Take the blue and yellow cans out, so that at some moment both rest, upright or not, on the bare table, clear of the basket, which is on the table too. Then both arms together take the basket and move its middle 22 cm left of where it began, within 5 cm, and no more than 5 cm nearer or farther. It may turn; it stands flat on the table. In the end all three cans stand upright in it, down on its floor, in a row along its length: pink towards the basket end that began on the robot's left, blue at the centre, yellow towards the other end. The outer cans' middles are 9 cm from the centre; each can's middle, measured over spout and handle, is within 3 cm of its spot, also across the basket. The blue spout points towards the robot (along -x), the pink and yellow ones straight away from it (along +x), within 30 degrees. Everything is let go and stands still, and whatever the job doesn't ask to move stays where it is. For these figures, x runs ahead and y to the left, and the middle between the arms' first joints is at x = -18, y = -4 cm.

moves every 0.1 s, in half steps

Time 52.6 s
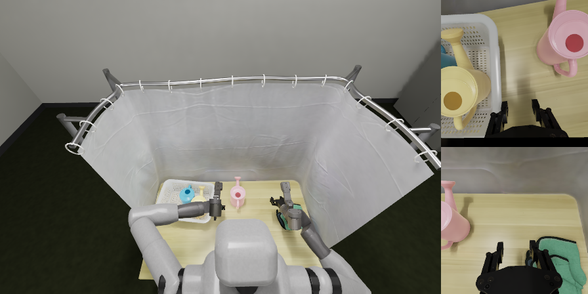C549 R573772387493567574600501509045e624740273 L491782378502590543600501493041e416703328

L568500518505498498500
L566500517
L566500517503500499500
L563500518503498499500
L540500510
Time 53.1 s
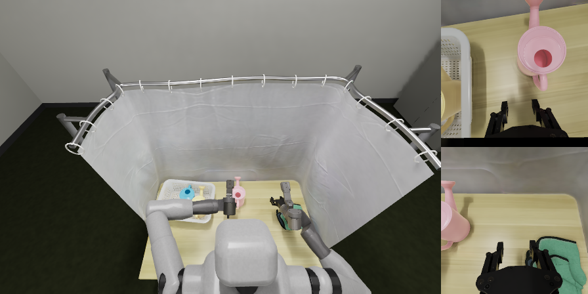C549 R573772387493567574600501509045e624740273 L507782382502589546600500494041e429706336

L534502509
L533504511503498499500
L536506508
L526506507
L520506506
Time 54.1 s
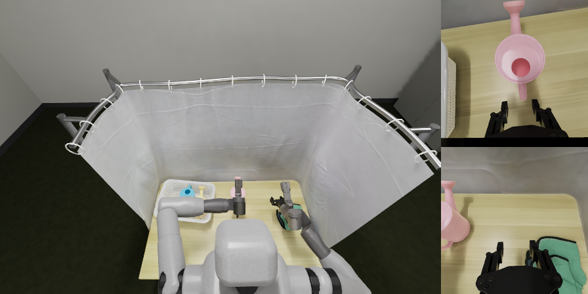C549 R573772387493567574600501509045e624740273 L518785384502588548600501495041e440707340

L512506504
L506504501
hold
hold
hold
L502518505501498498500
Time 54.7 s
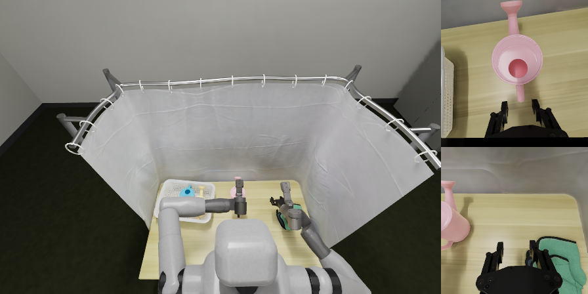C549 R573772387493567574600501509045e624740273 L519786385502588548600500495041e442708340

L503536511
L502550513
L503552515499498502500
L502542513499498502487
L502532510500498500487
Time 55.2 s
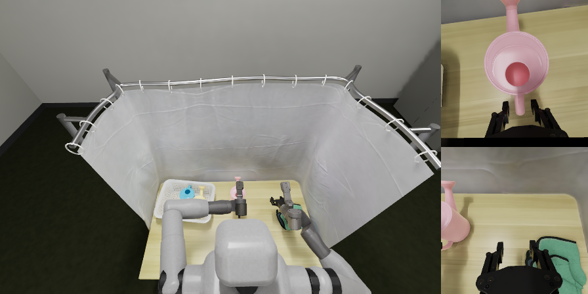C549 R573772387493567574600501509045e624740273 L520796388502587548600500496034e445712340

L500516504500498500462
L500508500500500500469
L500500500500500500482
L500500500500500500485
L491472500500502500486
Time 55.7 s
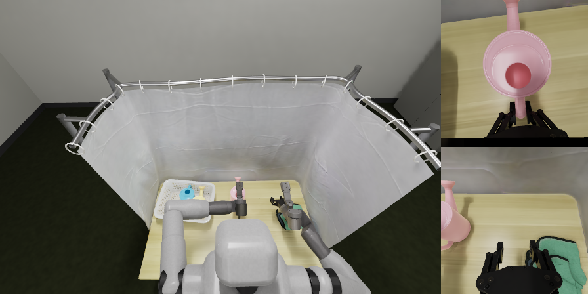C549 R573772387493567574600501509045e624740273 L520797388502588548600500497015e445712340

L485446499500504500486
L479410505502506501490
L477392501501506498490
L471382503504506497490e446458491
L467382503503508499490e446460487
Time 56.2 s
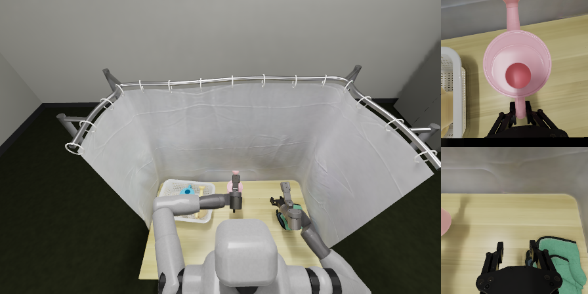C549 R573772387493567574600501509045e624740273 L513775387503588548600501492015e434703339

L460404499501506498490
L450422500503504499490
L438448497
L437462496
L433478494
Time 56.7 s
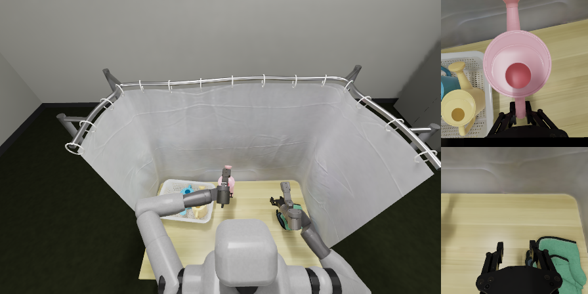C549 R573772387493567574600501509045e624740273 L499761386504588548599501489015e420696332

L434486492
L432492491
L431494493e444482452
L431496493e446482448
L429496494
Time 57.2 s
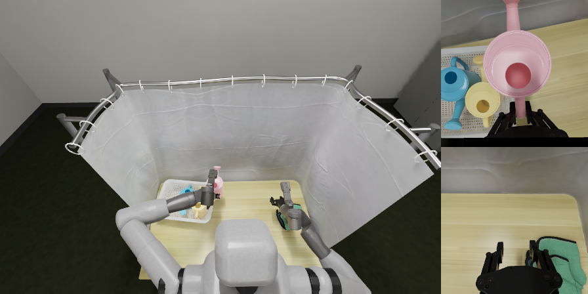C549 R573772387493567574600501509045e624740273 L482760384505588548599500489015e407693321

L430496492
L430496492
L430498492
L430498492
L430498492
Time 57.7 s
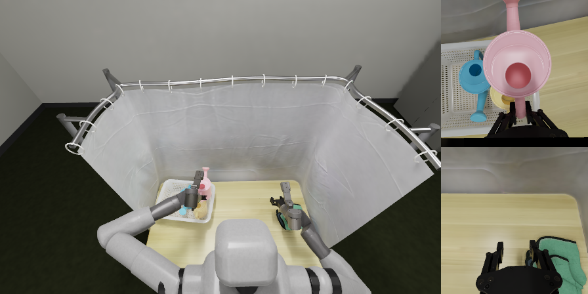C549 R573772387493567574600501509045e624740273 L464760382505588548599500489015e397693307

L430496492
L430498490
L430498490
L430498490
L428498491
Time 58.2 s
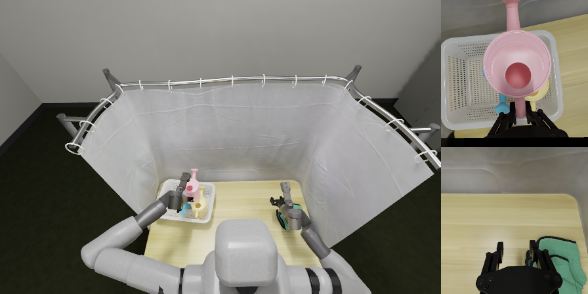C549 R573772387493567574600501509045e624740273 L447760380505588548599500488015e390692292

L427496493
L427496493
L429496494
L429496494
L427498493
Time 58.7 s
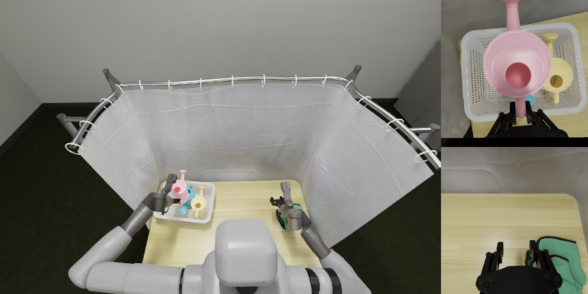C549 R573772387493567574600501509045e624740273 L430760377505588548599501488015e388692279

L429498494
L454498496
L465506497
L465512497
L461516493
